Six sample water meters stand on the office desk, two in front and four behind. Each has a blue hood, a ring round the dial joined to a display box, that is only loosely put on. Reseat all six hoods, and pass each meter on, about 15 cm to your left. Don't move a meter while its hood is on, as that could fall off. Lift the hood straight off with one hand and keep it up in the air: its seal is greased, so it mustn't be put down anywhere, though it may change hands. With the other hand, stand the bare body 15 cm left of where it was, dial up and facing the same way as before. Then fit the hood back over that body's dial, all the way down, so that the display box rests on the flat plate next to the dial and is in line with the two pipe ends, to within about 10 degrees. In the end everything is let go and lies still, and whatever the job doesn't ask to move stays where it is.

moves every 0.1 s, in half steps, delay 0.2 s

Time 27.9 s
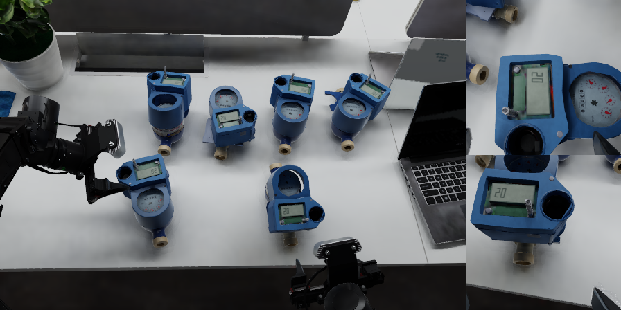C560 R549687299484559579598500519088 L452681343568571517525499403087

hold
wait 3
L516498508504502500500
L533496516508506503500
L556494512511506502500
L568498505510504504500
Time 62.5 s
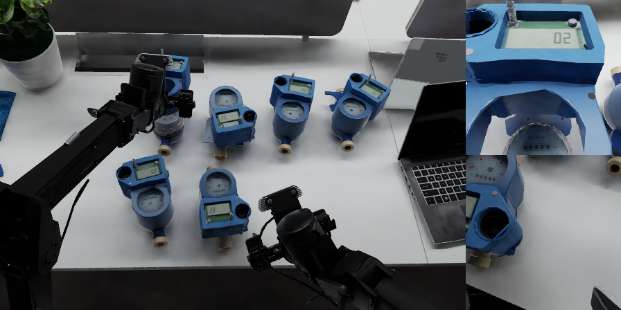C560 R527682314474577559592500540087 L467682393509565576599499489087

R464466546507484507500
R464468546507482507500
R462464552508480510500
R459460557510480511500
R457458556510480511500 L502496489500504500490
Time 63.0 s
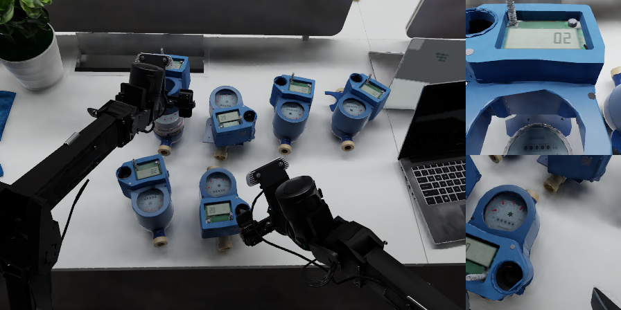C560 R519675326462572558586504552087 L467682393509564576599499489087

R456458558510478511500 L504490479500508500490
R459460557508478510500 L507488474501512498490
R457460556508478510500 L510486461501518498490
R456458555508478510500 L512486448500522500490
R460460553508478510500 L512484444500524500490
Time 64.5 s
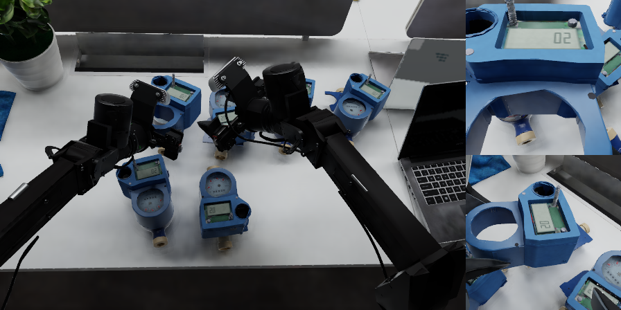C560 R496655362429553546559509581087 L470671365536560572589501455087

R489486510501494503500 L509508475497510498490
R490488508501494503500 L509506478497510498490
R491488506501494503500 L508506479497510501490
R491488506501494503500 L509506478497510501490
R493490503 L508510479496508500490
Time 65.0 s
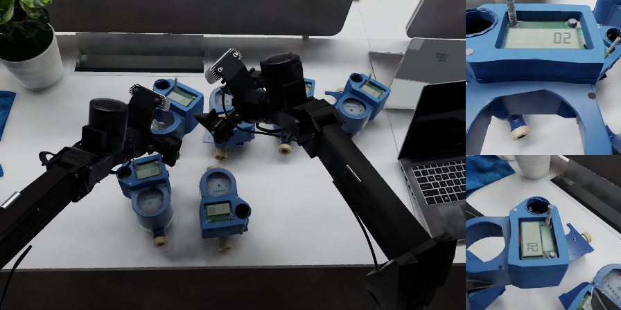C560 R494653365427552544556509583087 L471670362539559570587501451087

R496494500 L510512485494506498490
R498494496 L507512488495506497490
R498494496 L508512491497506498490
R498494496 L508510491497504498490
R498494496 L507508493
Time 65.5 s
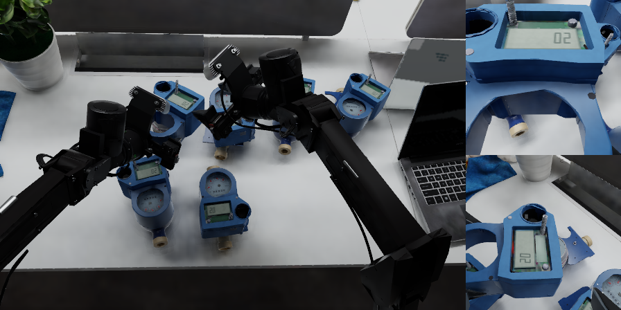C560 R493652366426552543555509583087 L471670360540560569586501449087

R499494497 L506506494
R498496499 L505504496
hold
hold
hold
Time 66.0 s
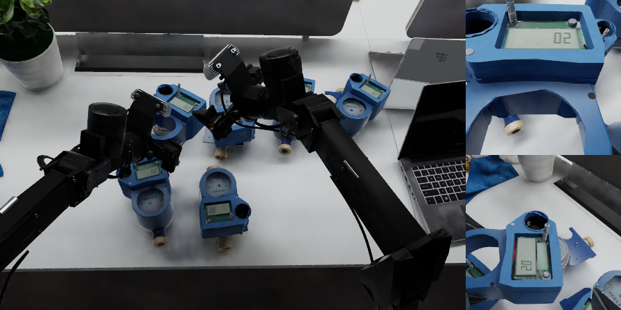C560 R493652366425551543554509584087 L472671359541560568585500448087

hold
R488512504499498502494
R476524511499498502494
R465534514
R465532514498498503500
R470524514
R480518513
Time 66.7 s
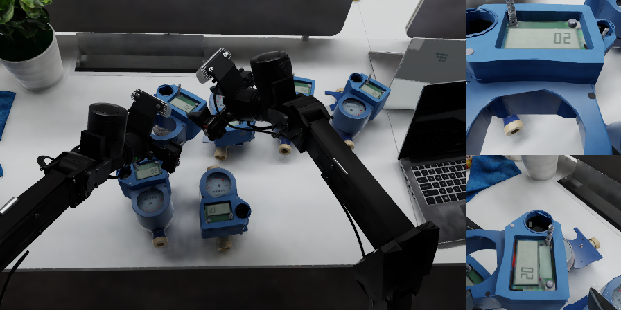C560 R488657367424551540552510585082 L472671359542560568585500448087

R482514510
R486510508
R487512509
R490512508
R490516508
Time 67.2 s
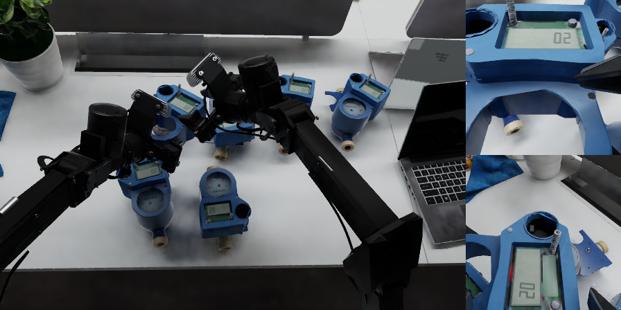C560 R484661369423550540551511585082 L472671359542560568585500448087

R494510506
R494512506
R494514506
R495512504500502500466
R498508503500502500466
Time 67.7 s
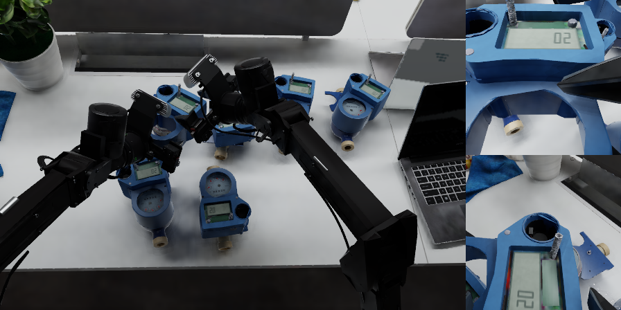C560 R482663370423550540551511585082 L472671359542560568585500448087

R497504501500500500479
R496504500499500502481
R496504500499500502480
R496504500499500502481
R497502498
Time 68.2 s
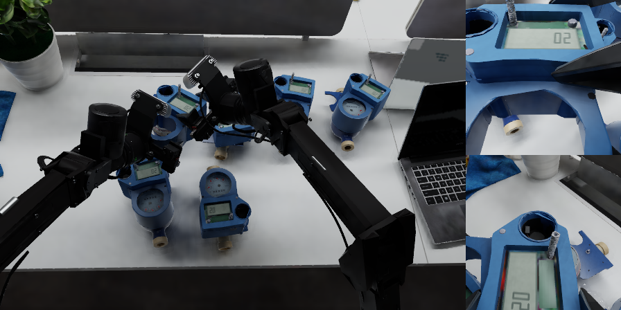C560 R483663370424550541552511585069 L472671359542560568585500448087

R498502499
hold
hold
hold
L502498501500500500514
hold
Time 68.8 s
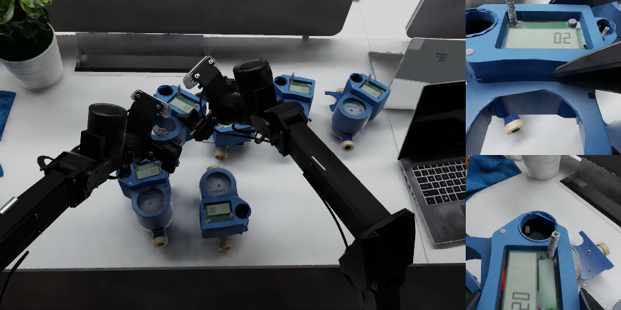C560 R482664370423550540552511585069 L471671359541560568585501448087

hold
R500496500 L499506497
R502488504 L496512495495502504500
R502488504 L489500484495502504500
R502488504 L484488473
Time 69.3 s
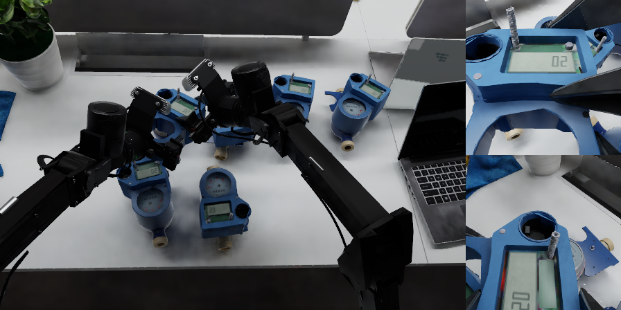C560 R482666369424551539552513584069 L472670360542558569585500448088

R502488504 L480474468
R502490504 L478468467
R502492504 L480458468
R501492503 L480446471
R500494500 L483456478
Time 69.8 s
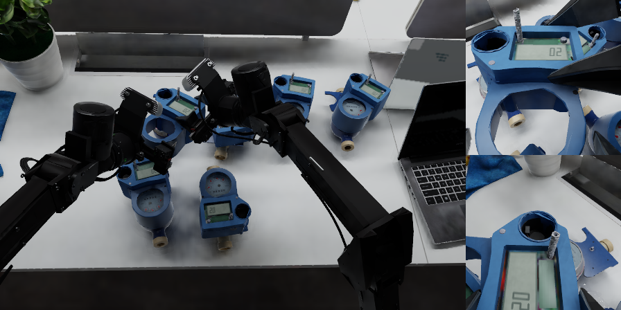C560 R482665370424551540552512584069 L469662353543559568585500447088

R498496499 L486472484
R520498491 L491494492
R538498484 L493504496
R559496478 L494508498
R569498477 L494506498
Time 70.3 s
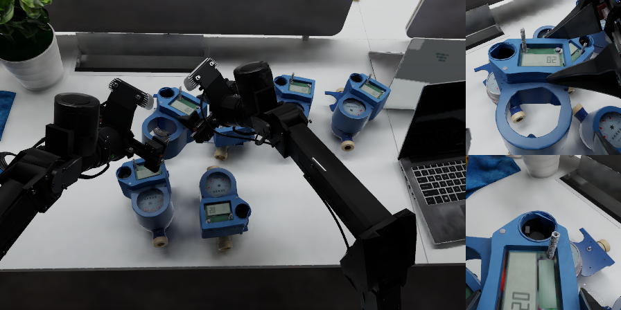C560 R485664368424551540552512584069 L467654350543559568585500447088

R565502475 L494506498
R565502475 L494506498
R563502471 L496506500
R569502470 L497506501
R547504478 L497504501
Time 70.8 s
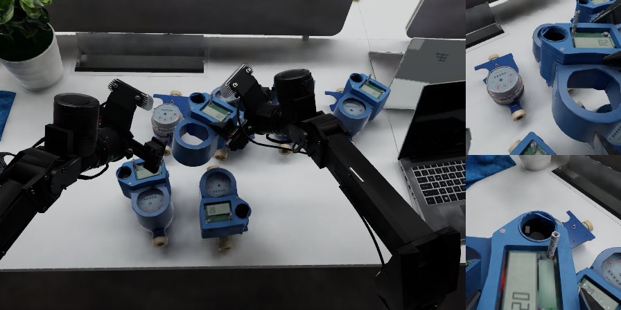C560 R503663364424550542553511584069 L467654350543560568585500447088

R534506469 L497504501
R531512455496496500490 L497504501
R500512460 L500514512497496501500
R463512472 L499526523494494501500
R462514485 L499542542491490504500
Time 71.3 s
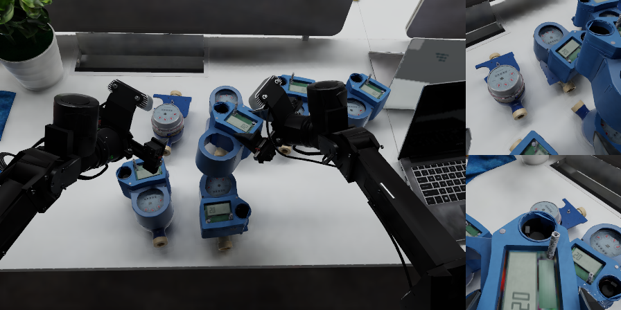C560 R512662357424550542554510584069 L467655350542560568585500447088

R484514492 L499546554491488504500
R502514501 L501530543494490501500
R502514501 L501530543494490501500
R500514500 L501536550494490501500
R498514499 L499546554493488503500
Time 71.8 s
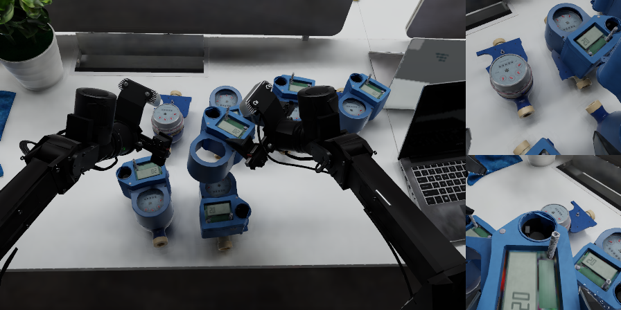C560 R508662355424549542552510585069 L466665359535567565588500453088

R498512499 L499546554491488504500
R500510500 L501542558492486502500
R498506499 L500544552492488502500
L498542544492488502500
L497530538493490503500
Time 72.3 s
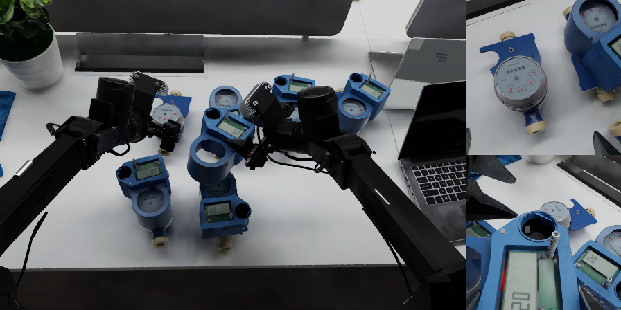C560 R507663355424550541553511584069 L466678371527574562592500461088

L500524531494492501500
L499522523494494501500
L498516518497494501500
L498512515497496501500
L500510514
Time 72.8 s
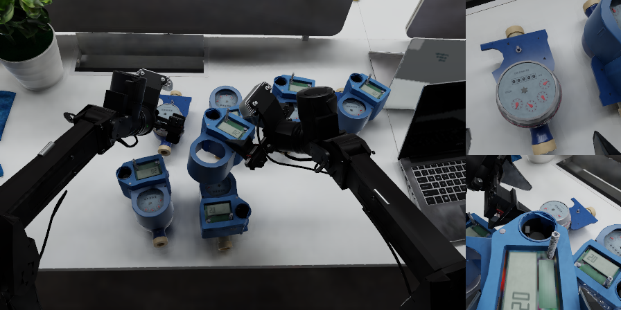C560 R507663355424550541553511584069 L466685378522577560594500465088

L500510514497496501500
L501510513
L500510512497496501500
L498510511
L498506506
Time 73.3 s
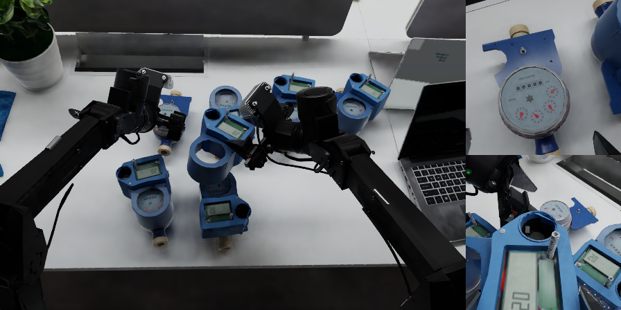C560 R507664355424550541553511584069 L466687381520578559594500467088

hold
L501498503
L501498503
hold
hold
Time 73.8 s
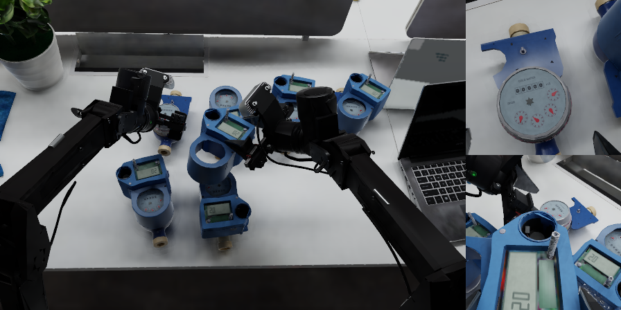C560 R507664355424550541553511584069 L466688381520578559595500468088

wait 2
L502518511
L504536519500498500500
L507556526
L509558531
L508554529
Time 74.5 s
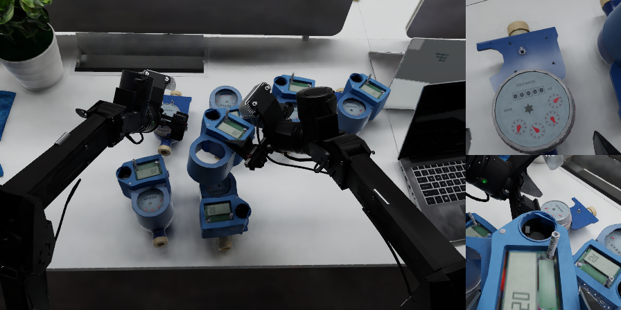C560 R507664355424550541552511584069 L467694384519579558595500469088

L507544526
L506522520
L506510513
L505502508503500499471
L504498505503500499471
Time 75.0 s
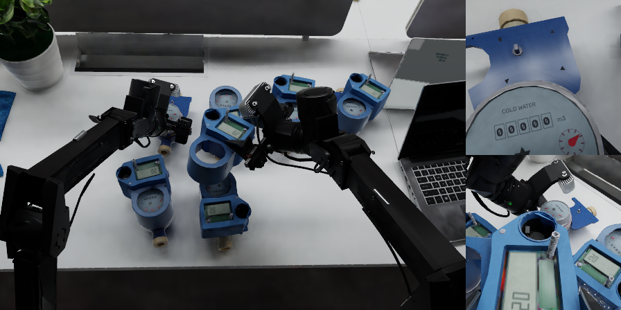C560 R507664355424550541552511584069 L467704388519579558595500469088

L497496505502498501481
L497496505502498501481
L500498504502500501481
L501480513508500498490
L503462518514500497490
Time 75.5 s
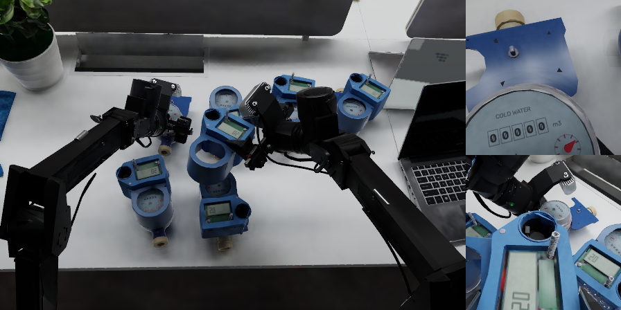C560 R507664355424550541552511584069 L468704388519579558595500469079

L506430528520498494490
L509398534526498493490
L480394532525500494490
L451390533526500493490
L454398532526500493490
L446416530525500494490
L443436523522504495490
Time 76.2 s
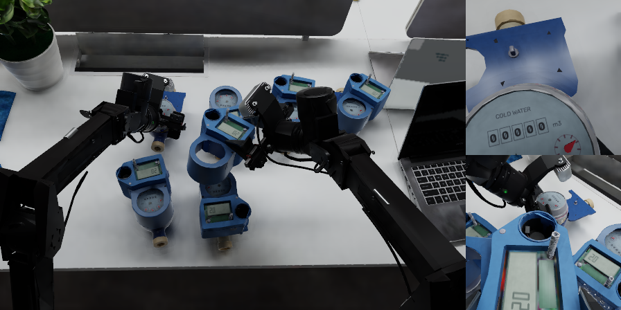C560 R507664355424550541552511584069 L460698390518578559596500471079

L449440520520508494490
L445434524525506494490
L441426526527506495490
L444426529527506495490
L443428530527506495490
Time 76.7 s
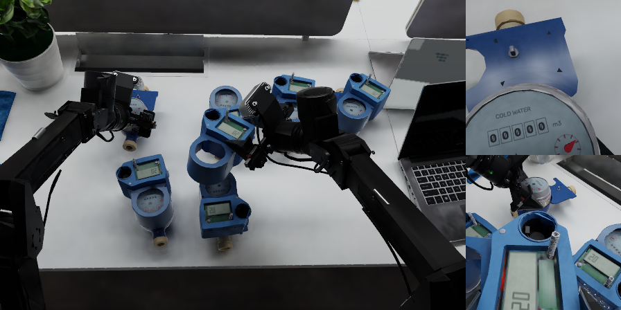C560 R507664355424550541552511584069 L444699388517580558596500472079

L442434527525508494490
L467434526525510494490
L496450526522510495490
L512466526522510495490
L521482523518510495490
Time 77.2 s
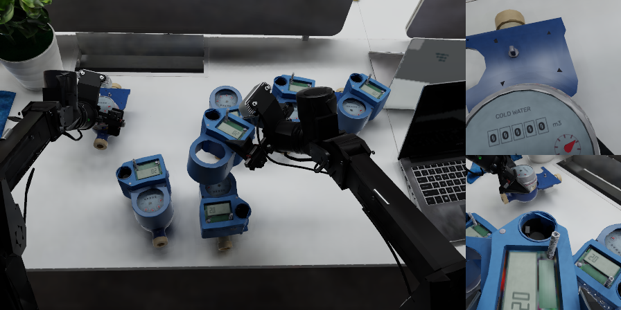C560 R507664355424550541552511584069 L429699389515579559596501473079

L519492519512508496490
L515498514508506495490
L514498509505504496490
L514496509505504496490
L515500507503504495490
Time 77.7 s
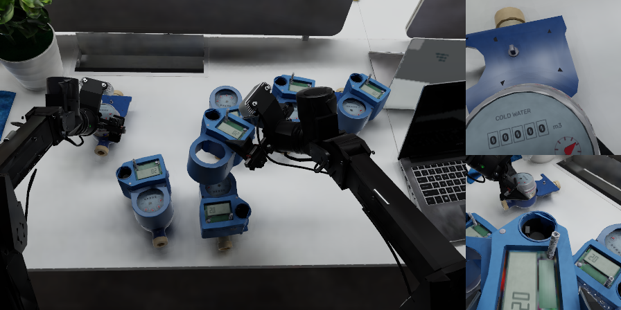C560 R507664355424550541552511584069 L429704387516581556596500472079

L515498507505506496514
L514498509505506496510
L513498506503506495509
L510500499
L508500498
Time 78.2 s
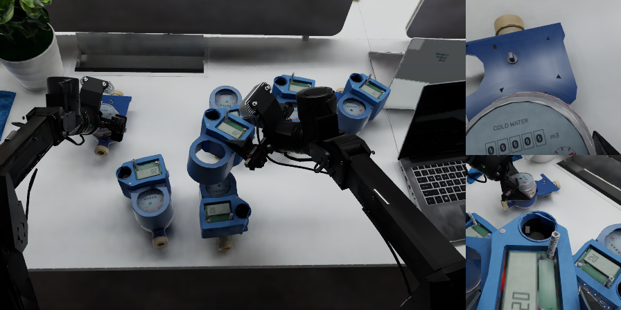C560 R507664355424550541552511584069 L430704389518580558596500471087

L508502495
L504490490
L500478486
L497464482
L497454479
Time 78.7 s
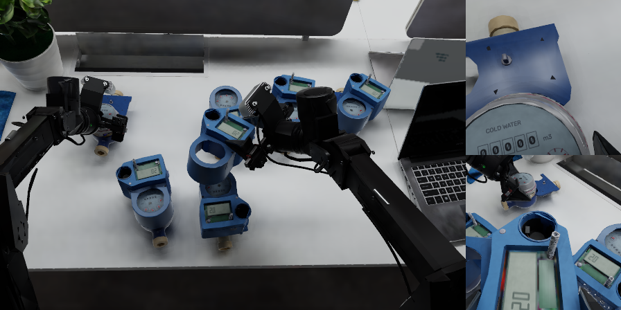C560 R507664355424550541552511584069 L431703388519580557595499470087

L494446475
L495442471
L494446472
L493454477
L496472488
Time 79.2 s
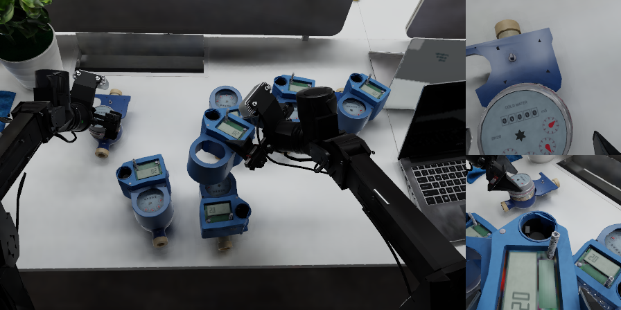C560 R507664355424550541552511584069 L430692383520580557595499469088

L497486493
L499494497
L499494497
L499494497
L499492497
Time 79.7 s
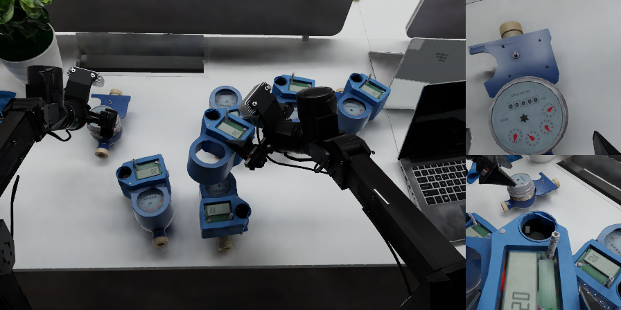C560 R507664355424550541552511584069 L429689381520580557595498469088

L501494498
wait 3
L502488485504502500500
L505476473506504502500
L508458460512508500500
L511450453513512501500
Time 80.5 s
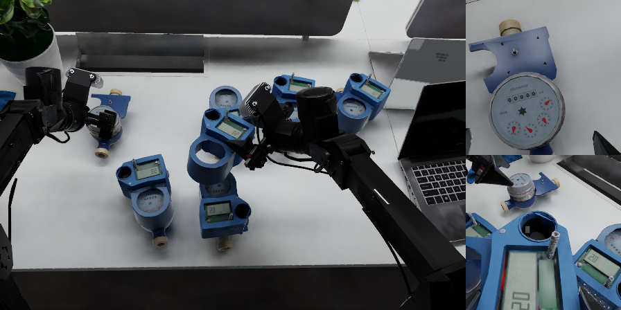C560 R507664355424550541552511584069 L429686378520579558595499468088

L511458457512512500500
R490498508502500501490 L509458456512510500500
R480498516 L508458450510510499500
R474494522506500502490 L511450445512512500500
R465488532508502503490 L515450446512514500500
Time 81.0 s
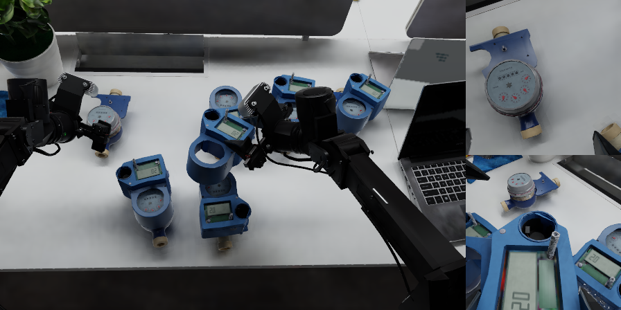C560 R506664356423551540552512585069 L432675367525573563592502461088

R454486542511504502490 L522454447512514500500
R448488548511506502490 L523456448512514500500
R445488550509506501490 L539460468509512501500
R444486555511506502490 L558464487507512500500
R445486553511506502490 L566466497507510500500
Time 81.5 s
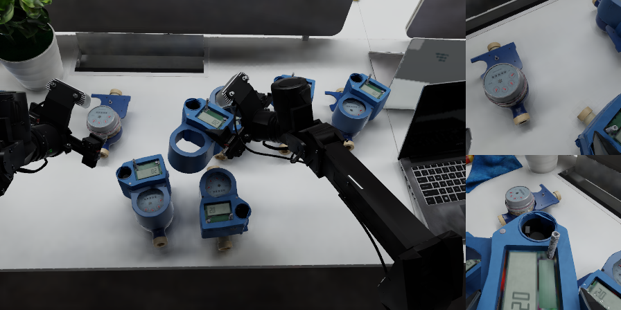C560 R494664364423548542552509585069 L437662355532566568587507452088

R466490535506506502490 L535476501507502500500
R471488531506506502490 L531482510506500499500
R470486536508506503490 L533488519
R469488535509506501490 L541488521504502500500
R473492528506504502490 L532490520
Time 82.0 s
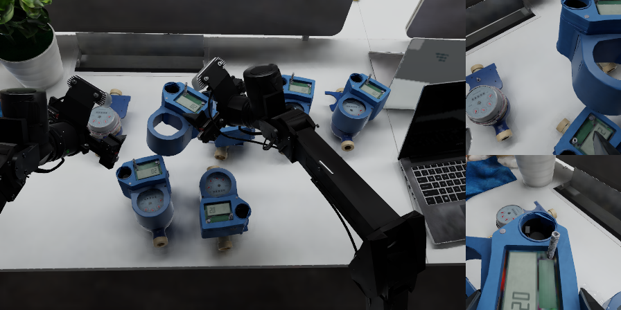C560 R484662372423544545553506585069 L449657355537563568584509446088

R481490523504504500490 L522492518
R487490520504506500490 L518494516503498499500
R489492517504506500490 L515494514
R489492517504504500490 L515496514
R489490517 L513494513504498500500
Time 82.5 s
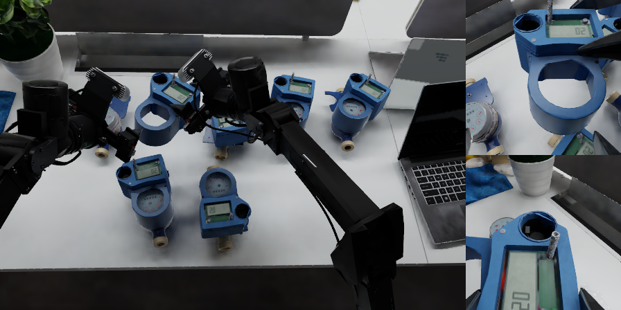C560 R479663376423543547554504584069 L455655357538562569583510445088

R492490516 L513496513
R490490515503504499490 L515496514
R493492512503504499490 L510498514
R497494508503504499490 L502498511
R503494507 L499498509
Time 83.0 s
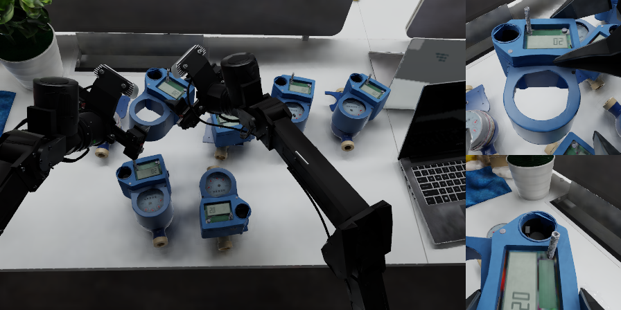C560 R476662379423542547554504584069 L458654358538561569583511445088

R505492508504504500490 L499500509
R505490508504504500490 L499500509
R505490508504504500490 L499500509
R504490505 L501500506
R502490504
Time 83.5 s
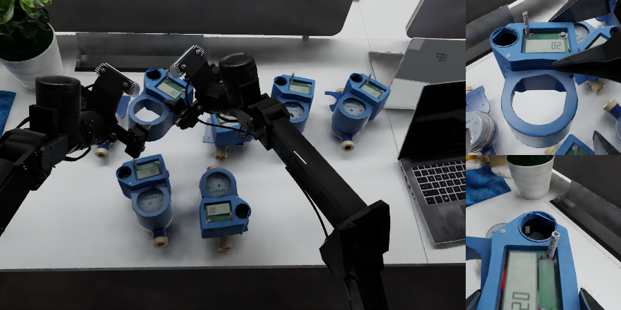C560 R476663379423543548554503584069 L458654359537561570583511446088

R502492501
R502494501
R502494501
R500496500
R500496500
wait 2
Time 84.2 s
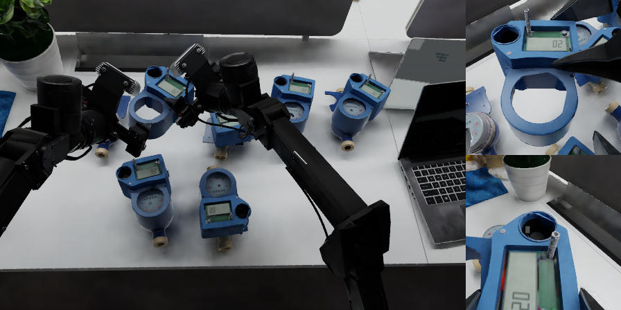C560 R476662380424542549555502584069 L458654359537561570583511446088

hold
L504516509501502498500
L510534518
L517550525502504497500
L519550526
L518532521
L514522519
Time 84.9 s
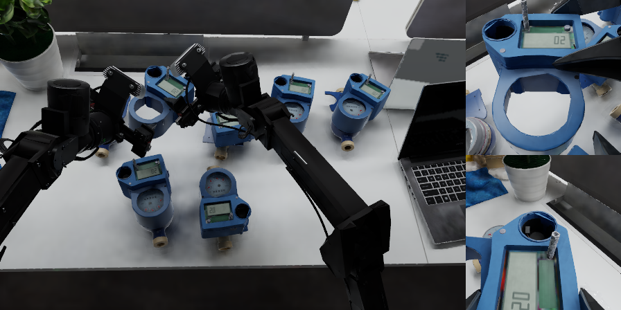C560 R476662380424542549555502584069 L460662363538560570583511446088

L513520517
L512520515
L509516513
L507512511
L507510511
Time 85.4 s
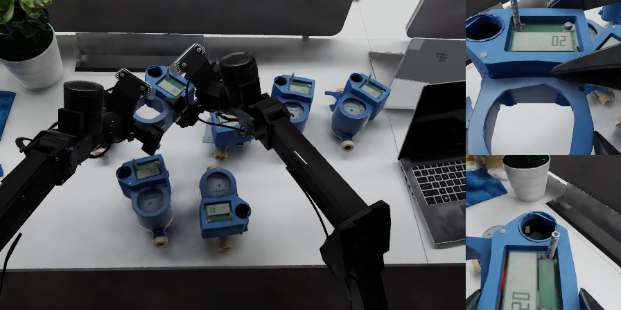C560 R476662380424542549555502583069 L463666367539559570583511445088

L506508509
L505506508
L505506508
L506506509
L504504505501500498479
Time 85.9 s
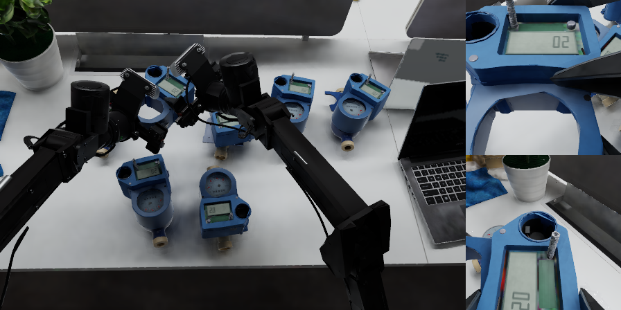C560 R476662380424542549555502583069 L464668370539559570583511445088

L502500501501500498479
L500500500501500498480
L500500500501500498480
L500500500501500498480
hold
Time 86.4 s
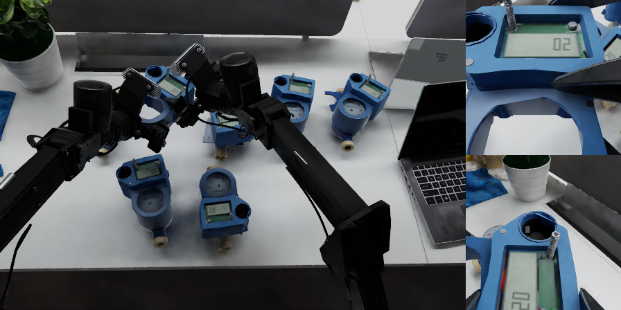C560 R476662380424542549555502584069 L464669370539559571583511445087

hold
hold
hold
R499500497497500501514
R499500497497500501513
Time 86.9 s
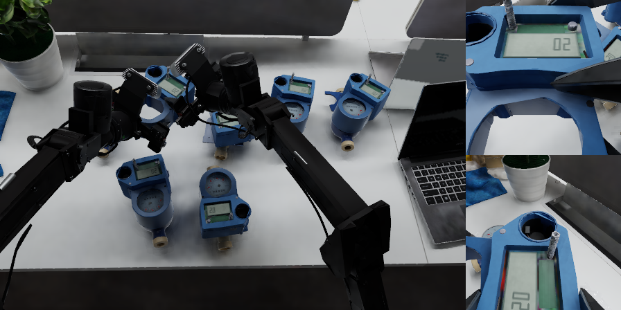C560 R476662380424542549555502583069 L465669370539559571583511445087

R499500497500500500511
R505516503 L502490504
R507524504497504493500 L502490504
R507520504497504493500 L502490504
R514502497 L500490504
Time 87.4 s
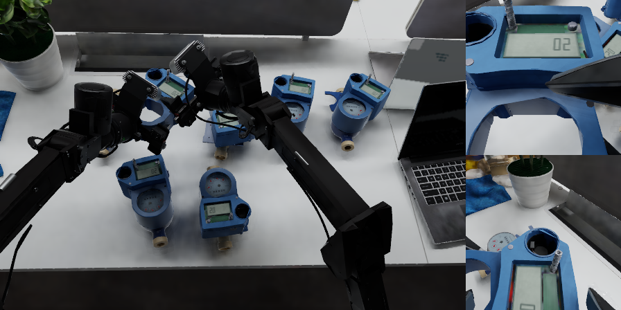C560 R475659379423540549555503584080 L464670370539560570583510445087

R521484490 L501492503
R540464478 L501494503
R553450469
R542462475
R539468475500502500500 L491502504500496500490
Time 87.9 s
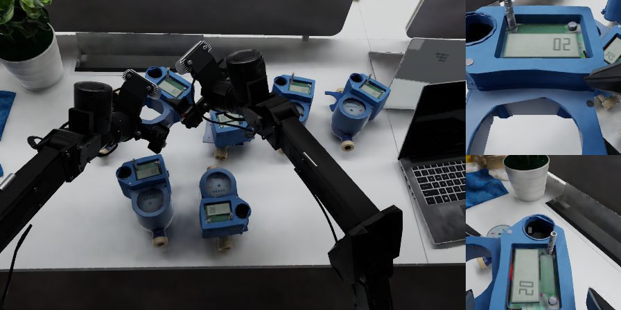C560 R482655376424542550556503583080 L465669370539559570583510445087

R545470470498506499500 L481504507499492497490
R551460471498508499500 L476506508499490497490
R557452474498514499500 L461512513499484497490
R558458475495520497500 L450518518498478496490
R554466478493520496500 L448516519498476496490
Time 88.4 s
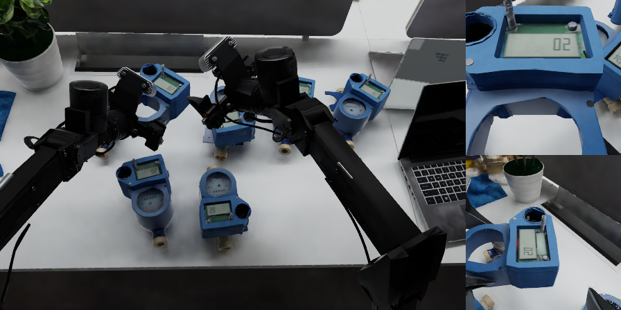C560 R492645370427542554560502580080 L461670372537558573586509449087

R545470481495518497500 L438518523498472496490
R538478484495516497500 L432524525499470494490
R531486489495512497500 L441526522498474496490
R518496495496508500500 L438526523498472496490
R507502500 L436524523497470493490
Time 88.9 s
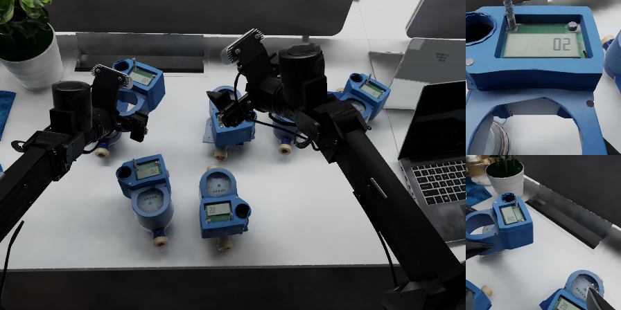C560 R502637365435545561569502572080 L447672377523557579594506468087

R503502499 L441524522497472493490
L443522519498474496490
L455518514499480497490
L463514514499482497490
L469514511499486497490
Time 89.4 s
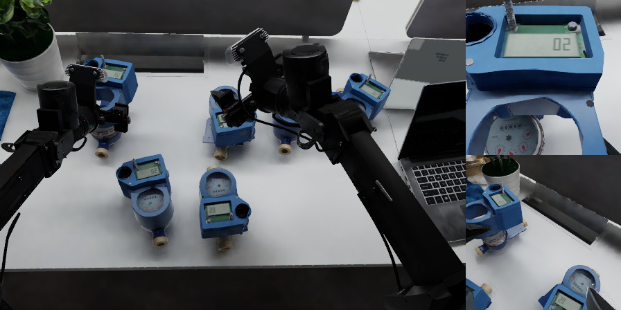C560 R503637365436546562570503571080 L435675382510556582599502486087

L474514507497488498490
L480512506498490499490
L487516506500494500490
L490520505500494500490
L489524502
